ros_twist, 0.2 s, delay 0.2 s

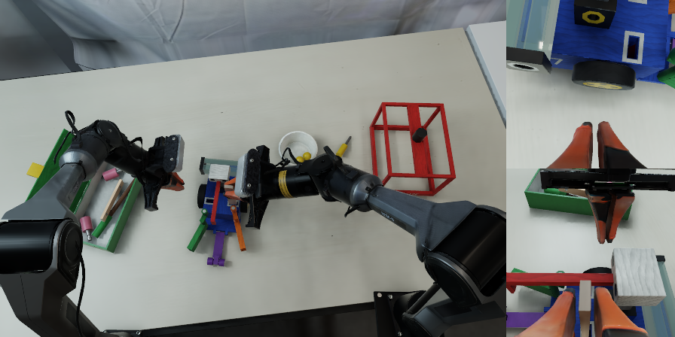R 271 35 151, 20 80 -56, 97 -24 0, 6. L 326 154 76, -12 -46 -88, -99 13 7, 0. Camera 9 -5 867, 39 -1 -92, -12 -99 -4

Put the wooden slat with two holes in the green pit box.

right_twist: {linear: {x: 0.000, y: 0.001, z: 0.002}, angular: {x: 0.00, y: 0.00, z: 0.00}}
right_gripper: {position: 0.000}
left_twist: {linear: {x: 0.000, y: 0.000, z: 0.000}, angular: {x: 0.00, y: 0.00, z: 0.00}}
left_gripper: {position: 0.000}
